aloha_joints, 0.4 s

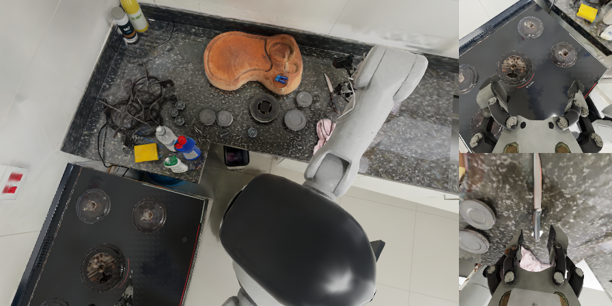R joints -97 53 6 -103 62 -31 16, 58 -672 66, 13 -12 -98, -70 -71 0, 50. L joints 105 -53 -144 -120 11 -31 -78, 354 447 179, 74 -32 -59, -37 -93 4, 120. Camera 197 -8 1010, 11 -17 -98, -83 -56 0
[1.825, -0.922, -2.505, -2.090, 0.197, -0.541, -1.356, 1.00, -1.687, 0.921, 0.103, -1.794, 1.079, -0.541, 0.271, 0.42]

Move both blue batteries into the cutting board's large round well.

[1.825, -0.922, -2.505, -2.090, 0.197, -0.541, -1.356, 1.00, -1.815, 0.984, 0.382, -1.682, 0.954, -0.612, 0.355, 0.43]
